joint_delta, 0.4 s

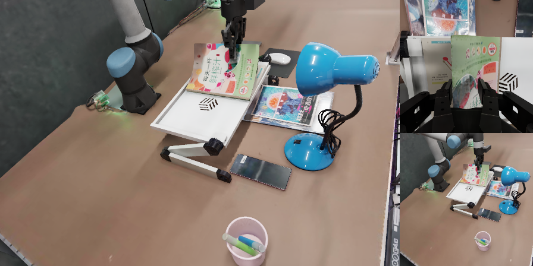R joints -179 -95 113 -108 -99 1, 436 104 236, 2 -15 -99, 0 -99 15, 36. Camera 746 -544 634, -45 53 -72, 86 47 -19

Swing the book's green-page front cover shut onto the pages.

R570540513463426569499
